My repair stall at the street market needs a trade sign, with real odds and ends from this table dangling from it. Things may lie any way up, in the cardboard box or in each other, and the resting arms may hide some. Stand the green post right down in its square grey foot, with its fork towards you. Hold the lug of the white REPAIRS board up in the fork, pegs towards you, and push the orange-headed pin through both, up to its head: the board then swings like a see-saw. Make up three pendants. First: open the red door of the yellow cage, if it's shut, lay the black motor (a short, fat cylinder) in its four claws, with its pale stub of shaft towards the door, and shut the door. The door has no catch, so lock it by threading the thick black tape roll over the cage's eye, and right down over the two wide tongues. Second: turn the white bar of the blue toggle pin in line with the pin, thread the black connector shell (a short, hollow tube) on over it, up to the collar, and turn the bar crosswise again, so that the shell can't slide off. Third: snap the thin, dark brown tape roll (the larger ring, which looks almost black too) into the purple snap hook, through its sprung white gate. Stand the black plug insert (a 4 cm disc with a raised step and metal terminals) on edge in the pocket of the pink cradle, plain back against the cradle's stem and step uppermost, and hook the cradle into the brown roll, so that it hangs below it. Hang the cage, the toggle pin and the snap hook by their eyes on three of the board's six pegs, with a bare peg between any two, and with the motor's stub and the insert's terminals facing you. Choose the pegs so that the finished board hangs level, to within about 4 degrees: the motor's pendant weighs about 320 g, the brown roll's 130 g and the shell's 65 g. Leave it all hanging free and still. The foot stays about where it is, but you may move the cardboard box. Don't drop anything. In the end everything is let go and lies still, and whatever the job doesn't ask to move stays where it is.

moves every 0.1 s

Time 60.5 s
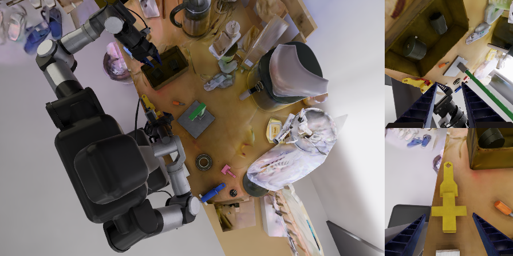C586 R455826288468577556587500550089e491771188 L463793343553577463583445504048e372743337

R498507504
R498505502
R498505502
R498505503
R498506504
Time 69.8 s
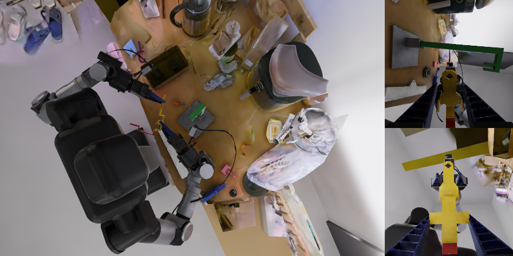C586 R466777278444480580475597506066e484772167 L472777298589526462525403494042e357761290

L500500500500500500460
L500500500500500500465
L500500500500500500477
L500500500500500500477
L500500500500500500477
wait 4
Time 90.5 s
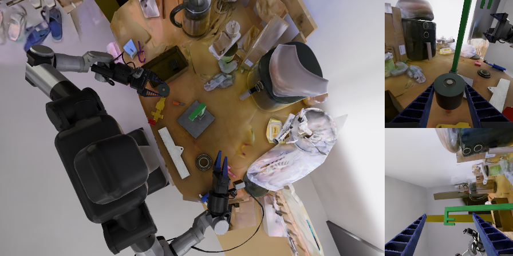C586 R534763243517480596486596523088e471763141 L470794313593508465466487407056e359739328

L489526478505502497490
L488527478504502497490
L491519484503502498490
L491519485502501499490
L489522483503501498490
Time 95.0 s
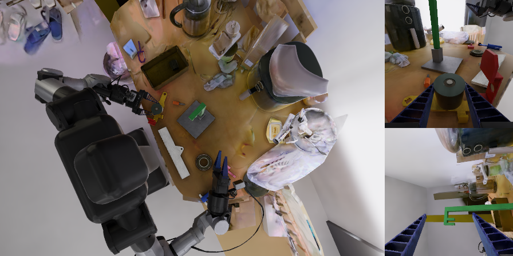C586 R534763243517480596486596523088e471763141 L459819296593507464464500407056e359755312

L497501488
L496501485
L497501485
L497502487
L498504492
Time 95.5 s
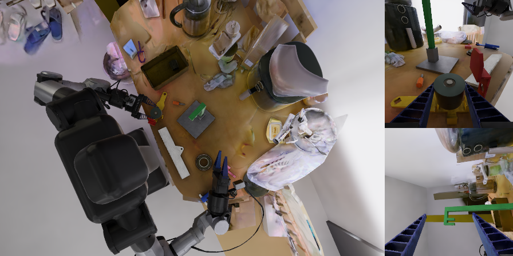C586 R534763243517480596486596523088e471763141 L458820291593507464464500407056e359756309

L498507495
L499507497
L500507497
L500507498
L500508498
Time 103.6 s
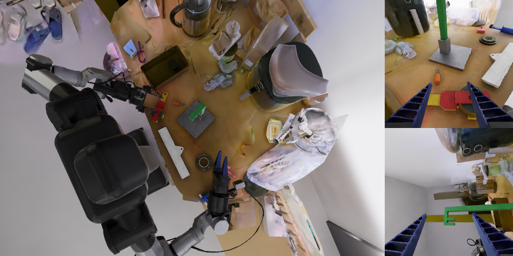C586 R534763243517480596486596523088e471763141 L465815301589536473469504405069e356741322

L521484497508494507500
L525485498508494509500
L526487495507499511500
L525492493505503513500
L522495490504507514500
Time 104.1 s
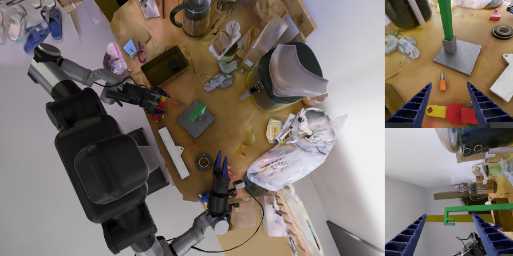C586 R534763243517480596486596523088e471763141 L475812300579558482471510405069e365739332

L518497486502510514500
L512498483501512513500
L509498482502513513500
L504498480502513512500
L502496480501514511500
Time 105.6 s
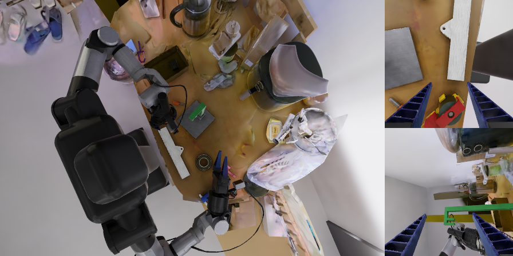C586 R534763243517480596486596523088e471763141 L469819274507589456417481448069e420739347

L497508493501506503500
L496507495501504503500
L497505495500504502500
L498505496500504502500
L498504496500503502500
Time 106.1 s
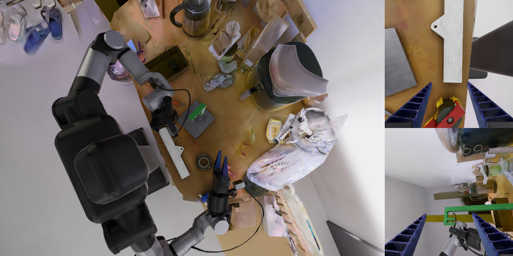C586 R534763243517480596486596523088e471763141 L468822272500590456414478454069e424742345

L498503497500502502500
L498504497500503501500
L498504496501503501500
L498502497
hold
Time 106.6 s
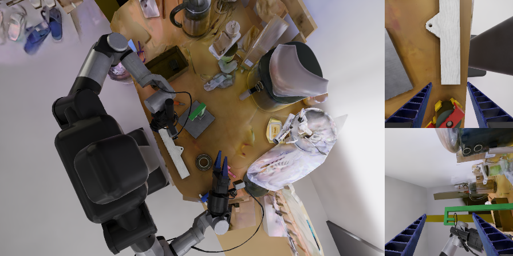C586 R534763243517480596486596523088e471763141 L467824270497590457413477457069e426744344

hold
hold
L500505496
L499511492
L497514491
L498513492
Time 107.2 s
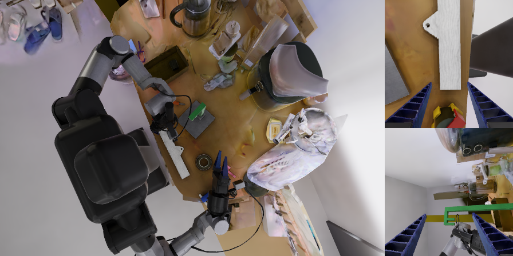C586 R534763243517480596486596523088e471763141 L466828268497590457413477457069e427746342

L499511493
L499508494
L499507496
L499505497
L500504497
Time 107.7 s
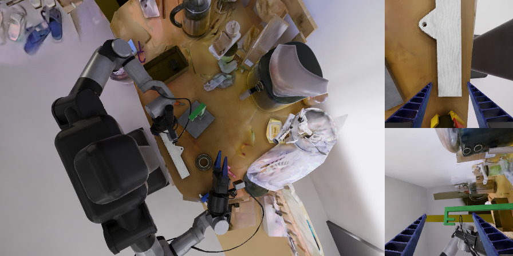C586 R534763243517480596486596523088e471763141 L466831266497590457413477457069e427749340

L500505496
L500506496
L499505497
L500502498
hold
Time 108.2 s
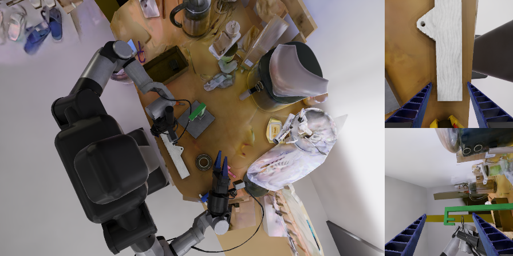C586 R534763243517480596486596523088e471763141 L466833265497590457413477457069e427750339

hold
hold
L500500499499499500460
L500500499499499500460
L500500500500500500460
L500500501500500500460
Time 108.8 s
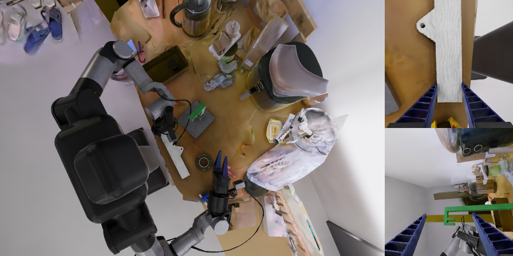C586 R534763243517480596486596523088e471763141 L466833264497590456413476457046e427751339

L500500501500500500460
L500500501500500500460
hold
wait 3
R499500500500499499486 L500497501
R498500501500499498486 L501494501
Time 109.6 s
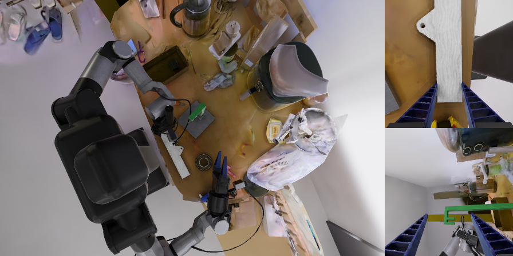C586 R533763243516480597487597523079e471763141 L466833265497590456413476457046e427750340

R497499502500498497492 L499485500500499501490
R494499503500497496500 L497478500500498501490
R492499504500497495500 L492472500500494503490
R490500504501496494500 L487469501499491505490
R490499504501496494500 L484468502499488506490
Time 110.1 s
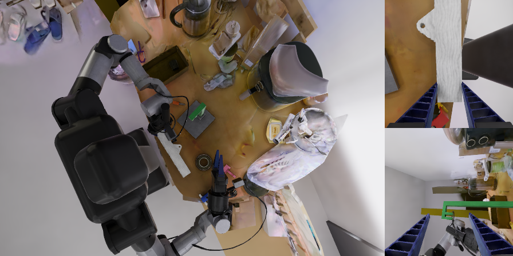C586 R530762244509478597494597523075e472763143 L462821265496589456421470447046e425745343

R491500504501496494500 L482469503500485508490
R490499505501496494500 L482471502500485509490
R490499505501496494500 L485472503501485509490
R490499504501496494500 L488474504501484509490
R491499504500496494500 L491475504501485509490e494492505
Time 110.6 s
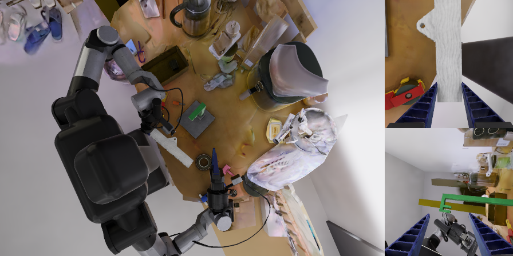C586 R524762246500476597503597524075e474764145 L454807267494589455447459426046e420738348

R490499505500496494500 L493476504502485509490e497493503
R490499505501495494500 L494477504502485509490
R490499504501495494500 L495478505503485510490
R491500504501496494500 L497479505503485510490
R490500504501496494500 L499480504502485509490
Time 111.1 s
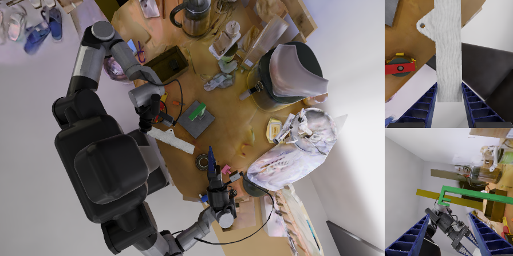C586 R519761248489475596512596526075e477765147 L450795269489589456480455413046e420733350

R490499505501496494500 L499481505503485509490
R490499505501496494500 L499481505503485510490
R490499504501496494500 L501482505503486510490
R491499504502496494500 L503483505503485510490
R491499504502496494500 L503483505502485510490
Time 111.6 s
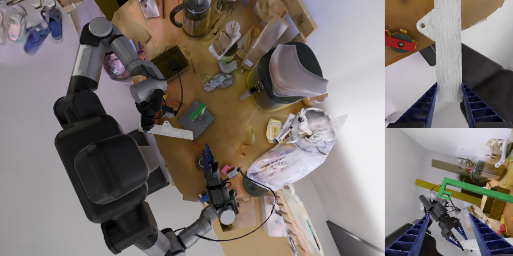C586 R514760250480474594520593530075e479765149 L450786271484588456514458410046e422727351

R490499504501496494500 L503484505502485510490
R490499504501495494500 L503484505503484510490
R490499505501495494500 L503485504503484510490
R491499505501496494500 L504486504503485509490
R494500503501498497500 L503491503502491505490
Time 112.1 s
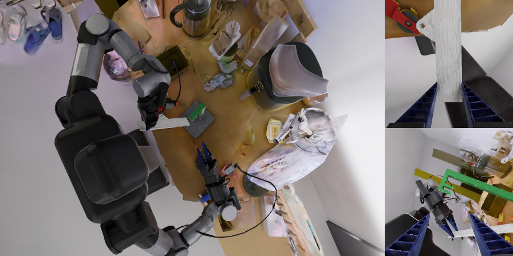C586 R510760252471475592527590533075e482766151 L451779273481587455544467417046e423723351

R494499502501498497500e500504506 L503492503501492504490e499500500
R493499502501497496500 L502491503501490506490e499501500
R495498502502497496500 L502492502501491506490
R497499502 L501495501501495504490
R497500502500499499500 L501495501501496503490
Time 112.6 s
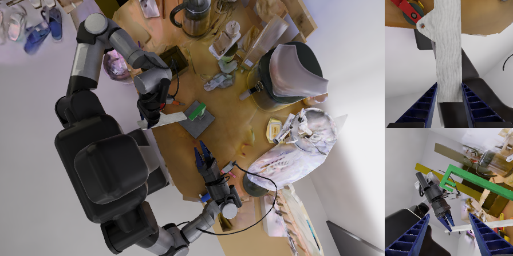C586 R507760253466475591530588536075e482767153 L452775273479586453558473423046e422722352

R496500502500498498500 L501495501501494504490
R495500502501498497500 L502494502501493504490
R496500502501498497500 L502494502501493504490
R496500502 L502495501501494503490
R498500501 L501497501500497501490
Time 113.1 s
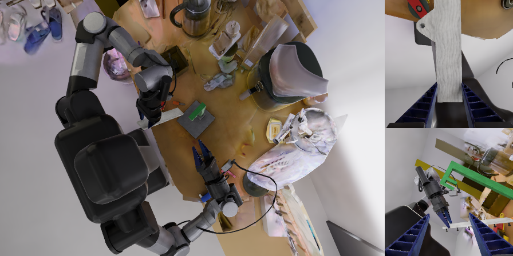C586 R506759254463475590532587537075e483767154 L452773274479585452568478430046e422720352

hold
hold
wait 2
R496500502501498497500 L502495501501493505490
R492499503501496494500 L504490501502486509490
R491498504502496494500 L506488502502484510490
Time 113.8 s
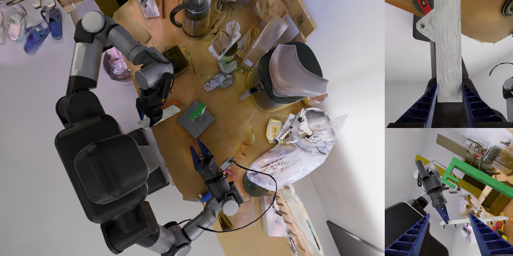C586 R503759255459476588536585540075e484767155 L453770274478584450578485440046e421719352

R490498504502496494500 L505489502501484510490
R489498504502495494500 L506490502501484509490
R490498504502495494500 L506490501502484509490
R491498504502496494500 L506490501502484509490
R491499504502496494500 L506490501501484509490
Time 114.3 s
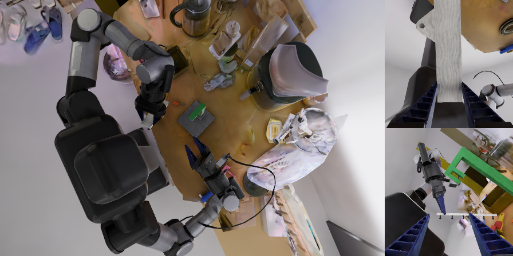C586 R498759257450478584541579545075e487767158 L456764275479581446594501466046e420715353

R490498504502495494500 L507491500501483510490
R490498504502495494500 L507492500501483510490
R490498504502496494500 L507492499500484509490
R490498504502496494500 L508493499500484509490
R490498504502495494500 L508494498501483509490
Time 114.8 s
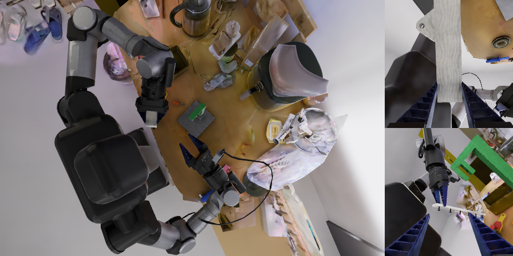C586 R493759259442481579546573551075e489766161 L460760274483579440598519497046e418712353

R490498504502495494500 L508494497501483509490
R490498504502495495500 L508495496500484509490e499501500
R490498503502495495500 L509496496499484509490e499502500
R490498504502495494500 L511497494499484509490
R490498504503496494500 L511497494499483509490
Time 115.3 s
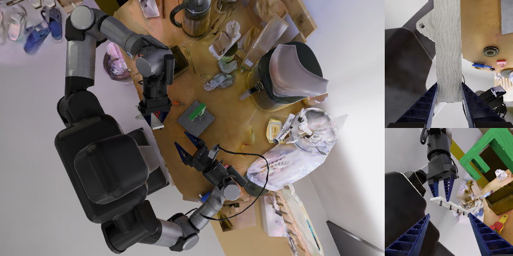C586 R488758261434485573548566557075e492766164 L466757272489576436590535527046e417711353

R490497504503495494500 L512497494500484509490
R490498503502495494500 L513498494500484509490
R490498504502495494500 L516496492500484508490
R490499503502495495500 L517495493500483508490
R490498503503495495500 L519492494501484508490
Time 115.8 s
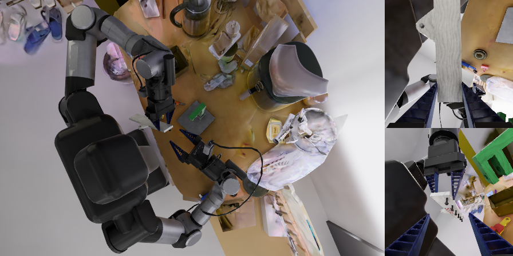C586 R483758262426489567549559564075e495766168 L474755268498575434570549553046e419709353

R492498503502496495500 L518491496501487507490
R494498503501497496500 L515492496501491504490
R495499502501498497500 L512493498501493503490
R496499501501498498500 L510493499501495503490
R496499501 L509494500502496503490
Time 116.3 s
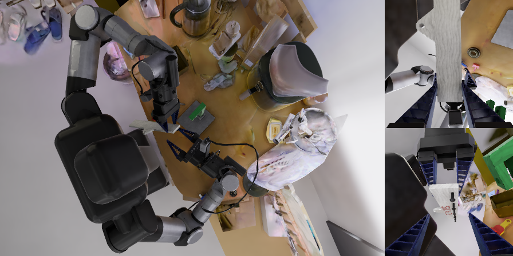C586 R481757263423492564549556567075e496765170 L481751267502576435557553563046e423706352

R497499501501499498500 L506496500502496502490
R498499501 L505497499501497502490
R499499501501499499500 L504498499
R499499501 L503498500501498501490
R499500501500499499500 L503497500501497502490
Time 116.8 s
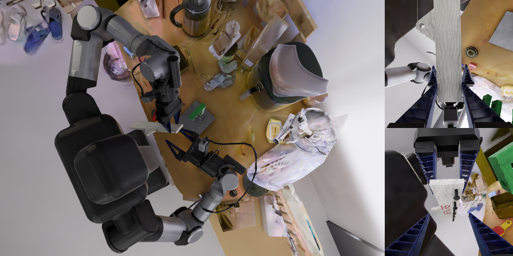C586 R480757264422492562549554568075e496765171 L483749267504577436552553567046e425705351

R498500500 L504497500501497502490
L503499500
hold
hold
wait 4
R495499505500499500500
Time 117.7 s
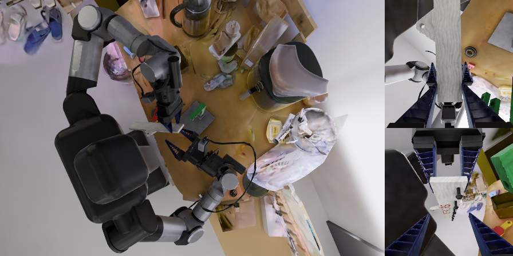C586 R479757264422493562549554568075e497765171 L484748267504577437549553569046e426705351

R490498509
R487496510
R489497508
R490498507
R492498506
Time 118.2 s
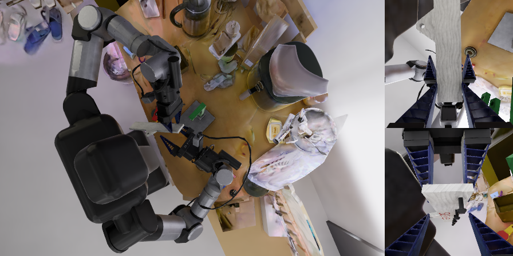C586 R474756268421493561549554569075e496766173 L484748267504578437549553569046e426705351

R493498505
R496499503
R496499503
R495499504
R494499504
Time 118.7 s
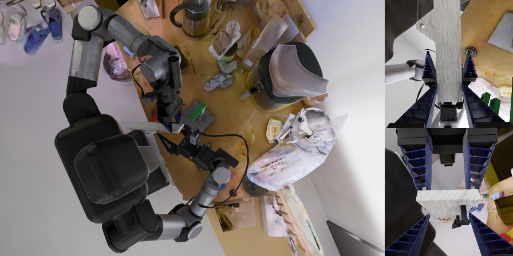C586 R472756270421493561549554569075e495767174 L484748267504578437549553569046e426705351

R495499503
R497499502
hold
hold
hold
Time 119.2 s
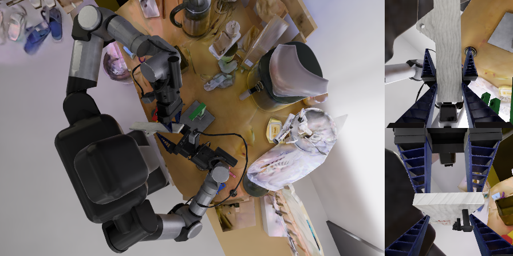C586 R471756271421493561549553569075e495767174 L484748267504578437549553569046e426705351

R500500500500499500460
R500500500500499500460
R501500500500500500460
R501500500500500500460
R500500500500500500460
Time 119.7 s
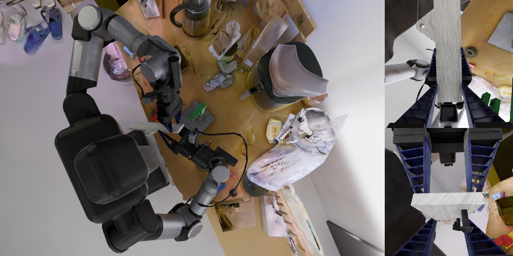C586 R471756271421493561548554569046e495767174 L484748267504577437549553569046e426705351

R500500500500500500460
R501499500
R501499500
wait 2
L500500500500500500524
L500500500500500500524
L499500500500501500521
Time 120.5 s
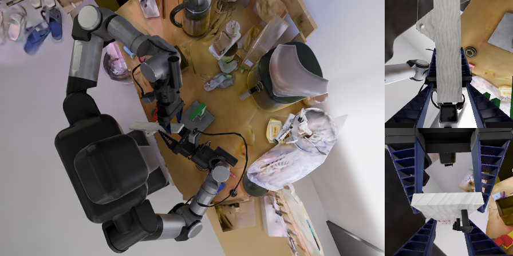C586 R471756271421493561548554569046e495767174 L484748267504578437550553569066e426705351

L499500500500501500505
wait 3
L500499500
L500499501
L500493505
L500487510
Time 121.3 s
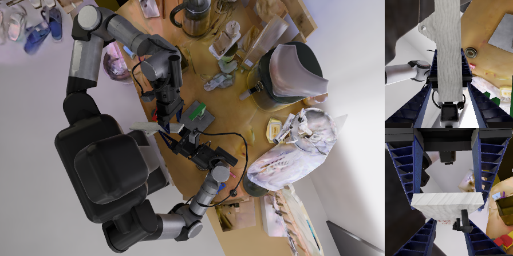C586 R471756271421493561548554569046e495767174 L483747269502577437550554568068e425704351

L501485521502497498500
L500487530503496497500
L500498534505495497500
L500510534506493497500
L498513528506494497500
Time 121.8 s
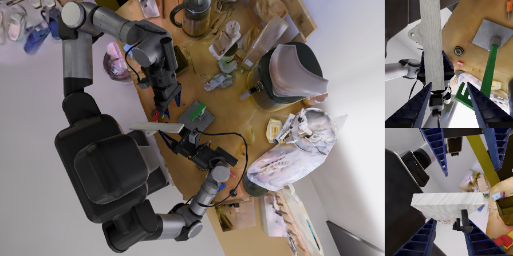C586 R471756271421493561548554569046e495767174 L484746284511582444547546576068e415700352

L498518524506494498500
L498524523507493498500
L496529523507492498500
L496520514504495499500
L496522512504495500500
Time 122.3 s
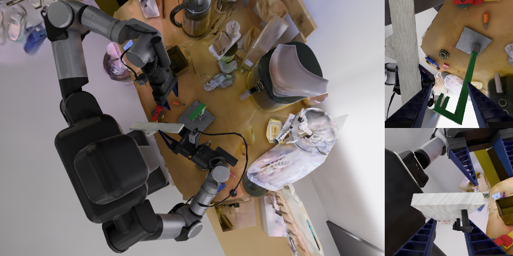C586 R471756271421493561548554569046e495767174 L483756294520586454539536585068e406698352

L498528515506494499500
L495534516507493500500
L496523510504496500500
L496523508504497501500
L498529512506495501500
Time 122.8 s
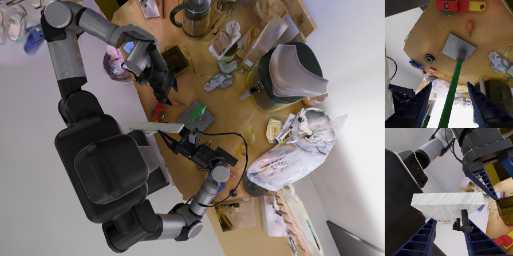C586 R471756271421493561548554569046e495767174 L482770301525591466531526591068e403699352

L496535510506495501500
L497524506504497500500
L496524505504497502500
L499530508505496502500
L497536507506496503500
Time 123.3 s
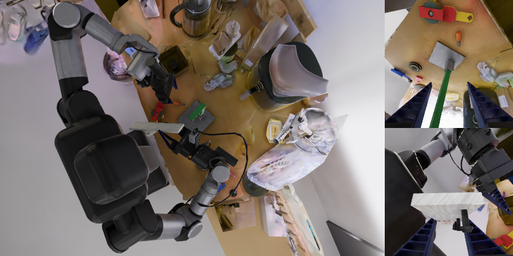C586 R471756271421493561548554569046e495767174 L482785306526594478523517596068e405704353

L497524505504497502500e505517502
L496525503504498502500e507520502
L499531505506497503500
L496536503506497505500
L498525504504498503500
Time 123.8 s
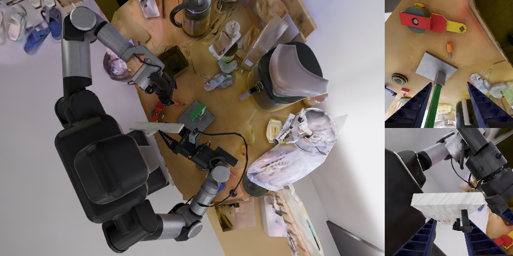C586 R471756271421493561548554569046e495767174 L481800309522597488518508598068e411714354

L497525501503499503500
L498532501504498504500
L495536498504498506500
L497525500503499504500
L498520499502500503500
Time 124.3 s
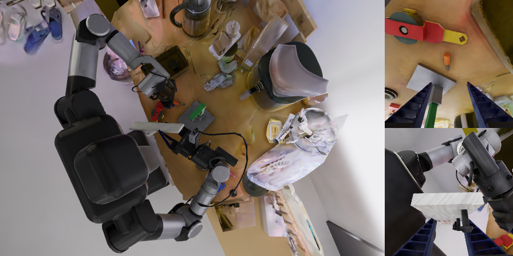C586 R471756271421493561548554569046e495767174 L481814309516599495516503599068e417724352

L498520499502499503500
L497519497502499503500e506519495
L498515498e504516496
L499511498500500502500
L499509499
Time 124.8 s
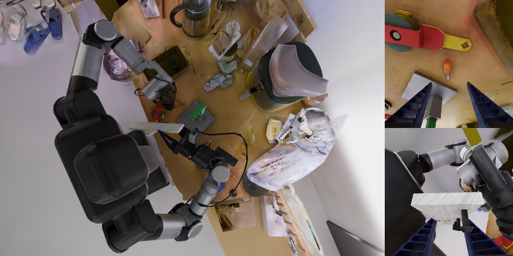C586 R471756271421493561548554569046e495767174 L480821308512599497515501599068e420731350

L499505499
L499505499501500501500
L499506499
L499506498
L500506499
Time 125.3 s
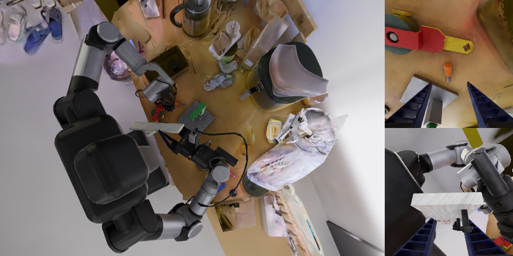C586 R471756271421493561548554569046e495767174 L480824307511599498515500599068e422732349

L499506498500500501500
L499504499
hold
hold
hold
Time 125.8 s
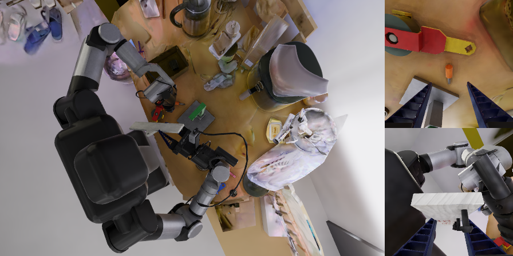C586 R471756271421493561548554569046e495767174 L480825307510599498515500599068e422734349

L499507500500500500477
L498513500500500500477
L498516498500500500486
L499514499
L500512499
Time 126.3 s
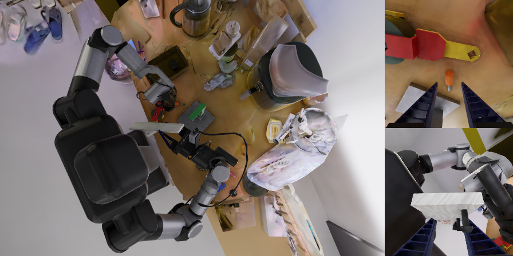C586 R471756271421493561548554569046e495767174 L479831307510599499515500599047e422737348

L500510499
L500508499
L500505499
L500505500
L500506499
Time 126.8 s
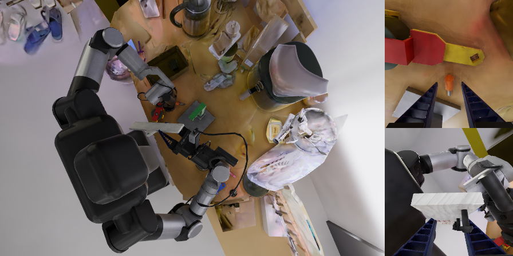C586 R471756271421493561548554569046e495767174 L479834307510599499515500599047e422739347

L500507499
L501505499
L500503499
L500501499
hold
